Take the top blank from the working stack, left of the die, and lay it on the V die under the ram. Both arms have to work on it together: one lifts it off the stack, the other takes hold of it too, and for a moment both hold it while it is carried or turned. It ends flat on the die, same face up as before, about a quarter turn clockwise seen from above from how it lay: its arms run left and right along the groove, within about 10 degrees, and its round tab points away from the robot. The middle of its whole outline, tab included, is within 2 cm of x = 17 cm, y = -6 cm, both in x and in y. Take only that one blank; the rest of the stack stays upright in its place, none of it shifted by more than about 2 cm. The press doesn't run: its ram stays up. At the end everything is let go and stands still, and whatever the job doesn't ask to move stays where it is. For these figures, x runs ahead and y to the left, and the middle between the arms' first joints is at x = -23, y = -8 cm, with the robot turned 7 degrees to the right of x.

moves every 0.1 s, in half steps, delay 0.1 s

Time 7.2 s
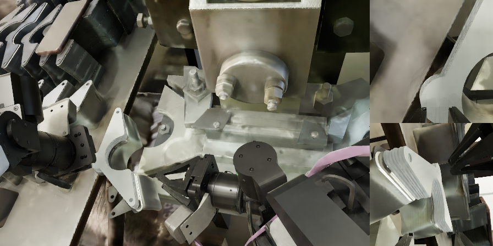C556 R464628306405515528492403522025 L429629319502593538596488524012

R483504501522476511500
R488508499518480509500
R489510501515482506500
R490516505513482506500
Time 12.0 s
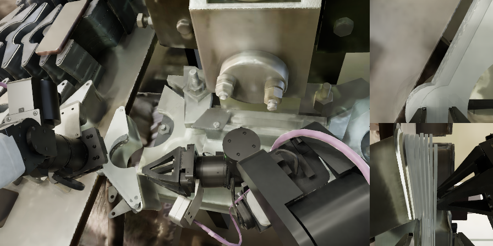C556 R456633311400500505500400499025 L432634320500592539596489526012

R479506500 L523506492
R481506501 L521506492
R485506500 L515506492
R490506499 L509506490
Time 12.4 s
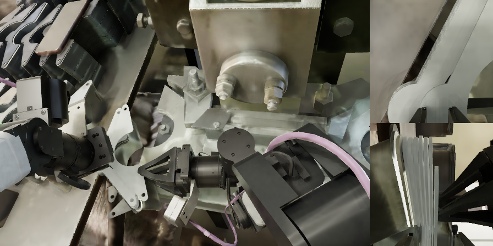C556 R454633311400501505499400500025 L435634320500592539596488526012

R492506500 L507506490
R492506500 L507506490
R492506500 L507506492
R492506500 L507506490
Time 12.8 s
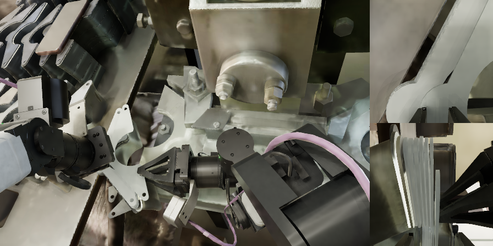C556 R454633311400501506499400500025 L435634320500592539596488527012

R492504500 L507506490
R494502500 L507506492
L507506490
L507506492
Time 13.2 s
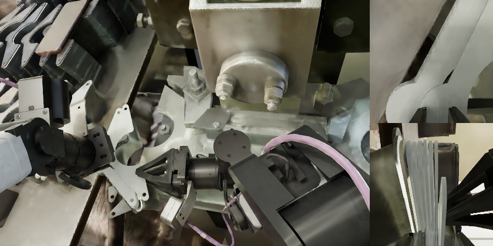C556 R453634311400501506499400501025 L435634320500592539596489527012

L507506492
L505506491
L505506491
L507506492
L507506492
L507506490
L507506492
L505506491
L507506492
L507506492
L505506491
L505506491
L507506492
L507506492
L505506489
R500498500500500500475 L507502492
R500500500500500500475 L507498492
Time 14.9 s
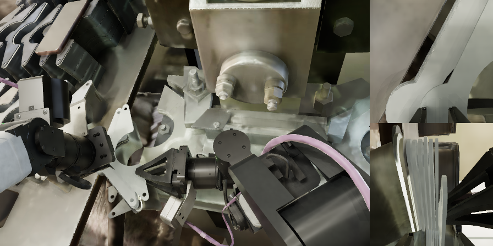C556 R453634311400501507499400501017 L435634320500592539596489527012

R501500498500500500491 L507482492
R501508498 L507470492
R501508498 L507460492
R501508498 L504458499
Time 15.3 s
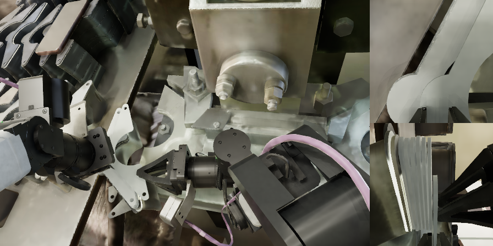C556 R453632311400500507500400499002 L435633319500593536596489527012

R501508498 L504456507503500505500
R501508498 L506460508501498511500
R501508498 L504464509501498513500
R502508499 L499476510501494513500
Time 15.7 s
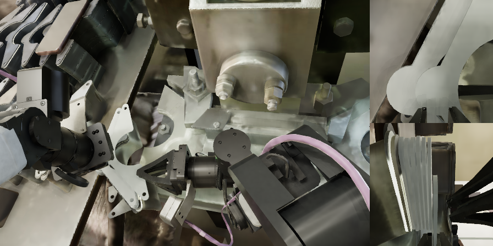C556 R453632311400500507500400499002 L436629319499594535596492527012

R501508498 L495488509501494513500
R501508498 L495498509500494515500
R502508499 L495500511501494513500
R502506499 L494496513502494509500
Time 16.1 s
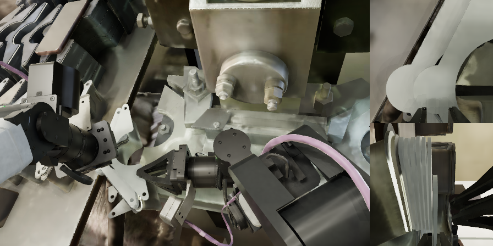C556 R453632311400500507500400499002 L437630318493594533596497528012

R501506498 L494490513505496506500
R501506498 L496486515507498504500
R501508498 L498486514507498504500
R501508498 L498486514505498504500
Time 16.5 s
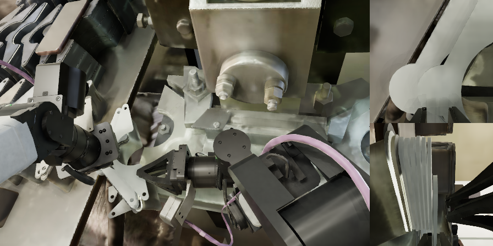C556 R453633311400500507500400499002 L436630318490594532595500530012

R502508499 L500486515506500502500
R501506498 L498486514506500502500
R501508498 L500486515506500502500
R501508498 L500486515506500502500
R502506499 L498486514506500502500
R502508499 L500486515506500502500
R501508498 L500486515506500502500
R502506499 L500486515506500502500
R502506499 L500486515506500502500
R501506498 L500486515506500502500
R501508498 L500486515
R501508498 L499488512
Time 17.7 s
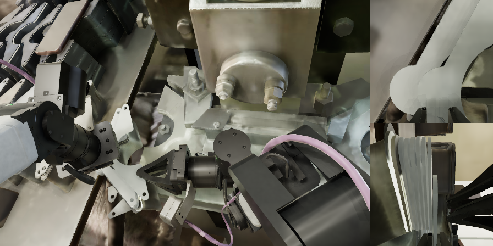C556 R453633311400500507500400499002 L436630319489594532595500530012

R502506499 L500492508
R501506498 L499496502
R501506498
R501508498
R502508499
R502506499
R501506498
R501508498
R501502498 L500498500500500500540
